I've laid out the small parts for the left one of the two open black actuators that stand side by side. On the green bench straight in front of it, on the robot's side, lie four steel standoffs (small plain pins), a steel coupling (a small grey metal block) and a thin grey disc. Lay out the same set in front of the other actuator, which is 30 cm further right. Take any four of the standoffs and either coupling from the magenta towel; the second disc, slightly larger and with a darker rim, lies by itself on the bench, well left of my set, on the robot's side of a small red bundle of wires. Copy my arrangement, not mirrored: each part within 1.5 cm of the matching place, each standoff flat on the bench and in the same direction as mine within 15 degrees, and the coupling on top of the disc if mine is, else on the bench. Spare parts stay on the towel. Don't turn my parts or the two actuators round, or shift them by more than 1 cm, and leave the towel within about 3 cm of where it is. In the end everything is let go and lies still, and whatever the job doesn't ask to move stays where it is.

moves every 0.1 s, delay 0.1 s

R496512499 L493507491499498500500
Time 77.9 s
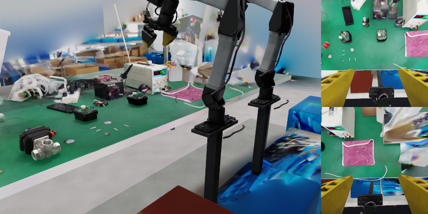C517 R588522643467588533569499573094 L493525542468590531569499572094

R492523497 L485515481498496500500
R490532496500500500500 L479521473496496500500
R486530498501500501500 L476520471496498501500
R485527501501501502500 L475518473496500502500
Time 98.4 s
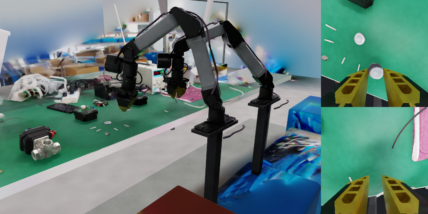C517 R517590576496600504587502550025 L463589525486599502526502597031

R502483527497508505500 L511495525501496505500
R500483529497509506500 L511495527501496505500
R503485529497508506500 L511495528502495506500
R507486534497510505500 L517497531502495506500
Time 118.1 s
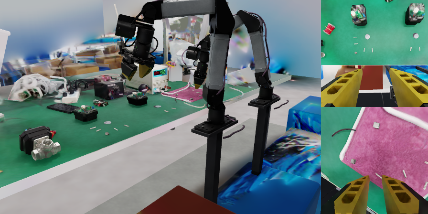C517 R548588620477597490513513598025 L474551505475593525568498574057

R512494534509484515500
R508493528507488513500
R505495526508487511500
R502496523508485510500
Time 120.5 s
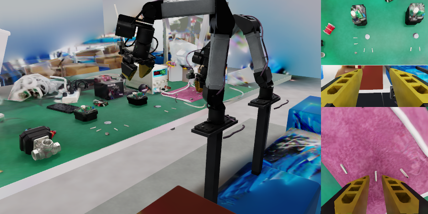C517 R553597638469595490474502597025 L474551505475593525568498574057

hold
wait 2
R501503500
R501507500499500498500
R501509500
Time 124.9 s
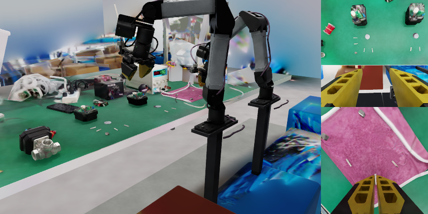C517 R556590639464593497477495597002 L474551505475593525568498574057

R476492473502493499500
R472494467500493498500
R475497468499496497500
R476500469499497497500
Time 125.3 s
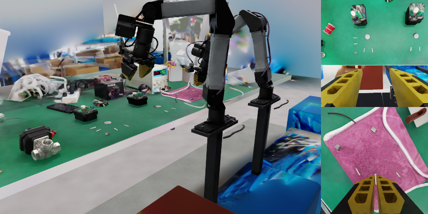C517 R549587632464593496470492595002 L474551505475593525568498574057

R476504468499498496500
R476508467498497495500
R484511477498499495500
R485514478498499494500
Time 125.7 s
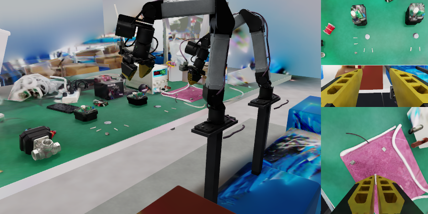C517 R540583621464593495464491593002 L474551505475593525568498574057

R484515475498499494500
R477514470499497494500
R483514476499498495500
R484515476500498495500
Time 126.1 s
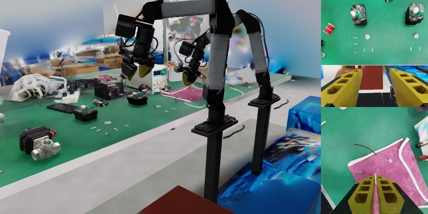C517 R531583612466594493460492591002 L474551505475593525568498574057

R483516476500498495500
R476516472500497495500
R483515477500497495500
R483516476500498496500
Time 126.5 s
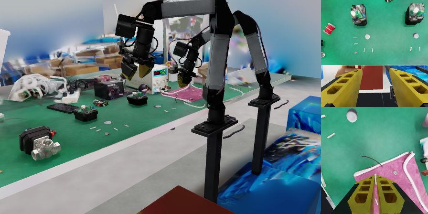C517 R525583605467594493457491590002 L474551505475593525568498574057

R483516476501498496500
R476518471502497496500
R483517478501497496500
R483518476501497496500
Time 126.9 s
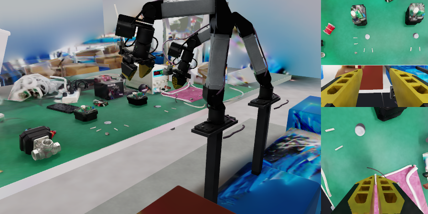C517 R516583595466594493452490587002 L474551505475593525568498574057

R483518476502497496500
R476519472503497497500
R484519478502497497500
R484520476502497497500
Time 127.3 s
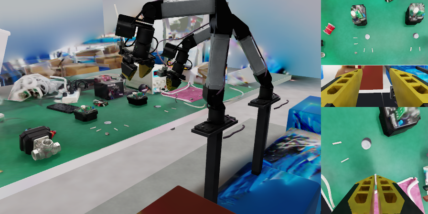C517 R510583588466594493449488585002 L474551505475593525568498574057

R482521477502497498500
R473521473503497499500
R482522480502498498500
R483523476503497498500
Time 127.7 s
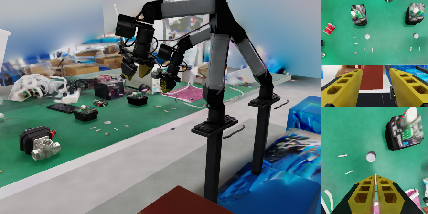C517 R501584579464593493445485582002 L474551505475593525568498574057

R482523476503497498500
R474523472503496500500
R482523480503497499500
R484526478503496499500
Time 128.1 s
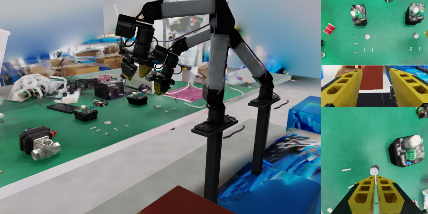C517 R495584571461592493443482580002 L474551505475593525568498574057

R483528480504497499500
R478528479504496500500
R486528484503497499500
R490530487504496498500
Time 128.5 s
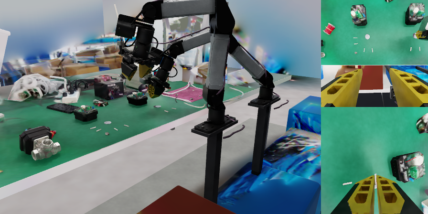C517 R487586563458590493440477577002 L474551505475593525568498574057

R492530492504496497500
R489530493504496498500
R494530494504496497500
R498531495504495497500
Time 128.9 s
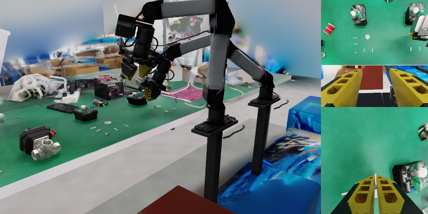C517 R483588560456590493439476575002 L474551505475593525568498574057

R499531497505494497500
R498531498505493497500
R497531499504494497500
R497531498504494497500
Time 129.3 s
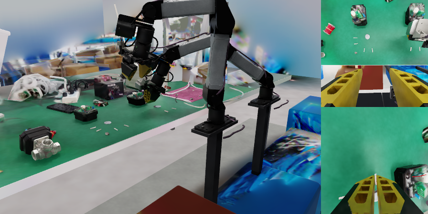C517 R482591559457590494436474573002 L474551505475593525568498574057

R498530499504495497500
R499528499503496497500
R501526499503497497500
R501524499502497497500
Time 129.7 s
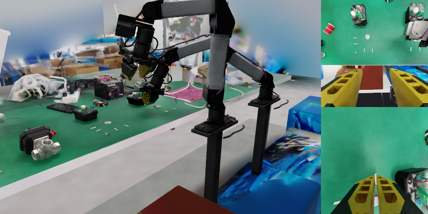C517 R481593559457590494434473570002 L474551505475593525568498574057

R501524499502497497500
R501524499502497497500
R501524499502498497500
R502522500502498497500
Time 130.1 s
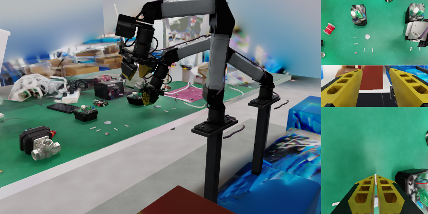C517 R481594559458590494433473569002 L474551505475593525568498574057

R501513499
R499503499
R498498499
R498498499
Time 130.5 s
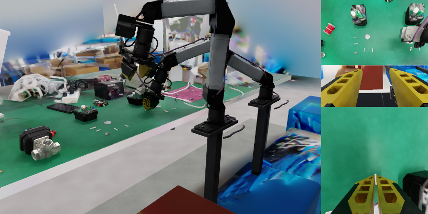C517 R482599559460592495431474568002 L474551505475593525568498574057

R499498499
hold
hold
hold
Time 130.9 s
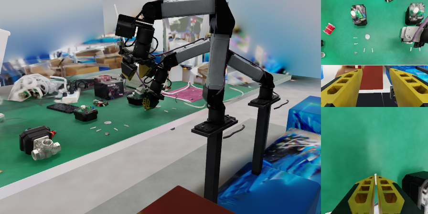C517 R481599559460591495432473568002 L474551505475593525568498574057

hold
R500499501500501500519
R501499501500501500519
R501500500500501500511
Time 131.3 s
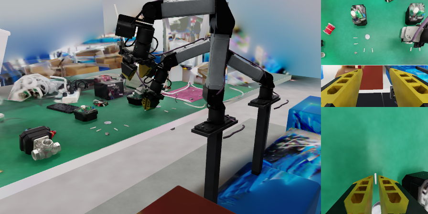C517 R481599559459591496432472568015 L474551505475593525568498574057

R503501499
R503501500
R503501499
R507492500
R512483500
R516474501499500500500
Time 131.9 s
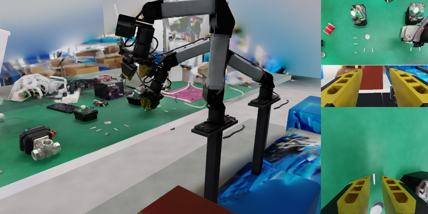C517 R481599559458591496432472568020 L474551505475593525568498574057

R516465501
R519461509498500501500
R522461517497500501500
R524467521497500500500
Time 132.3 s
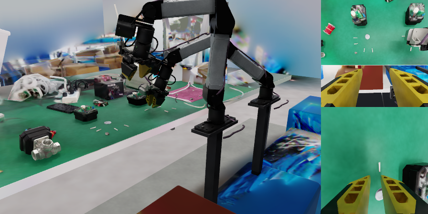C517 R489595560463593496431475568020 L474551505475593525568498574057

R523473527497500500500
R523478532498501499500
R526481534498500499500
R517481525
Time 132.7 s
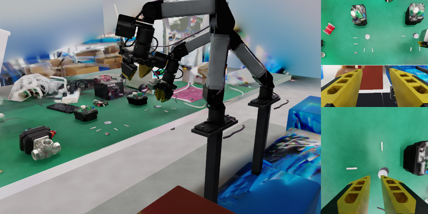C517 R499591568468595495431481570020 L474551505475593525568498574057

R518481523498498501500
R519481524498498502500
R526483529497498500500
R518483525
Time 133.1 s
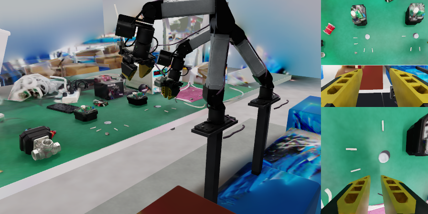C517 R508590575473596494431485570020 L474551505475593525568498574057

R517483526498499503500
R521486525498498502500
R528487528498498501500
R518486524498498502500
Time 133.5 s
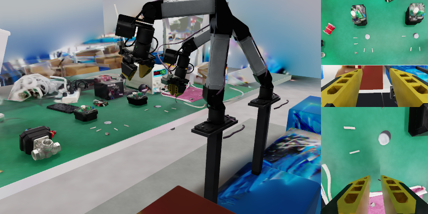C517 R517589584476597492431488572020 L474551505475593525568498574057

R518486525498498503500
R521488525498497503500
R529490528498497502500
R520489524499498503500
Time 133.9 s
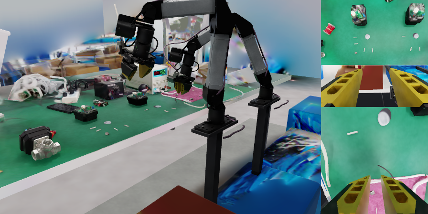C517 R525588592477597491432491572020 L474551505475593525568498574057

R518489524499497504505
R520490524499497504505
R527492528498497503500
R521491524499498504500
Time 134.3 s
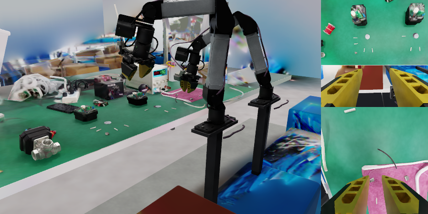C517 R532588599478597490432492573025 L474551505475593525568498574057

R520492524499497504500
R522494523499496504500
R527495527498497504500
R521494524499497504500
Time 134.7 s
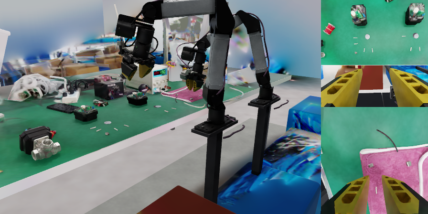C517 R542589609478597488433493574025 L474551505475593525568498574057

R520496523500497504500
R519499520500496504500
R521501520499496503500
R518499519499497502500
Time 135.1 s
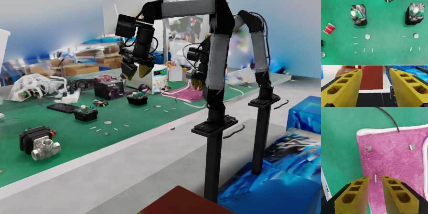C517 R550590616477597488434494574025 L474551505475593525568498574057

R509502512499497501500
R503506504498497500500
R501509500497497499500
R502512499496498497500
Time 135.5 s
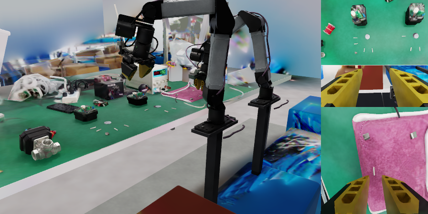C517 R553591621477597488433494574025 L474551505475593525568498574057

R502512500496499497500
R501510500496499498500
R499508500497499498500
R498508500497499498500
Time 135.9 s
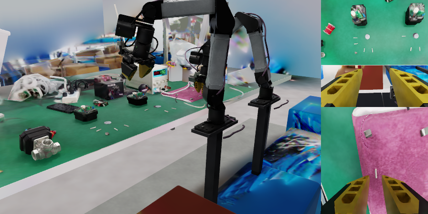C517 R554595620481597486433498574025 L474551505475593525568498574057

R497507500497499498500
R496504501
R495500502
R495498503
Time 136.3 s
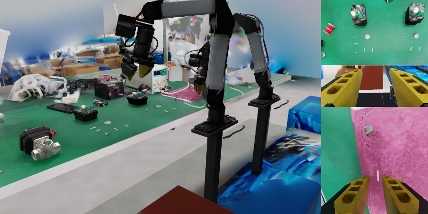C517 R555598620484597484433501574025 L474551505475593525568498574057

R495497502
R496498502
R497499501
hold
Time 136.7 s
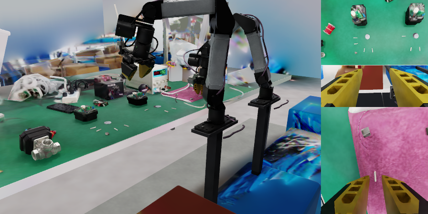C517 R553597620482597484432500574025 L474551505475593525568498574057

hold
hold
hold
hold
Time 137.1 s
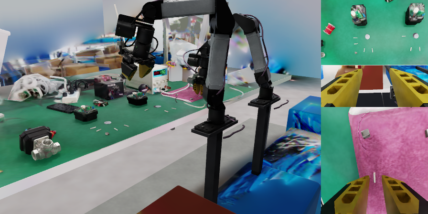C517 R553597620482597483432500573025 L474551505475593525568498574057

hold
hold
hold
hold
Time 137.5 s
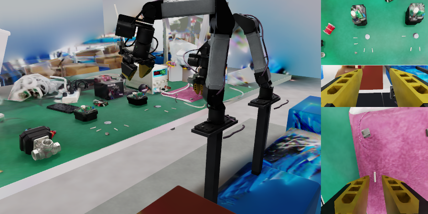C517 R553597620483597483432501573025 L474551505475593525568498574057

R502503500499501499500
R504506501499501498500
R504508500498501498500
R503508500
R501505499499500499495
R500503499500500499495
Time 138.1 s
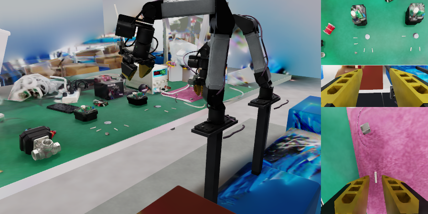C517 R554599620484597481433503574024 L474551505475593525568498574057

R501503499500500499492
R501503499500500499492
R501503498500500499492
R502503498500500499494
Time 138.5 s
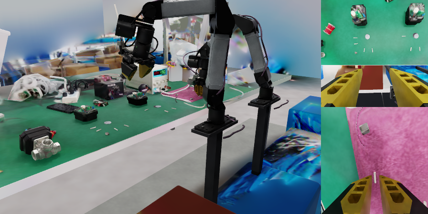C517 R554599621484597481433503574013 L474551505475593525568498574057

R502502498500500499495
R502502498499500499495
R503502498499500499495
R503502498
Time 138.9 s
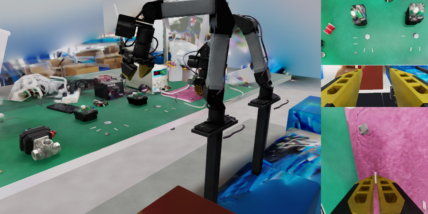C517 R553599621484597482433503574003 L474551505475593525568498574057

R503502498
R503502498
R504494500501501501506
R505487501502502503500
R507473504505503507500
R508459507507504510500
R502461510507503510500
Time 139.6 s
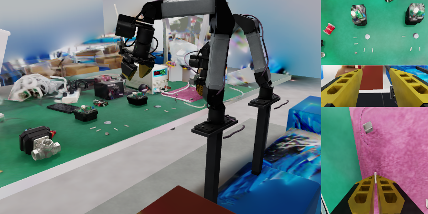C517 R555599620484597482433503574003 L474551505475593525568498574057

R497471510506502509500
R497486507504501505500
R498491505503501503500
R498491505503501503500
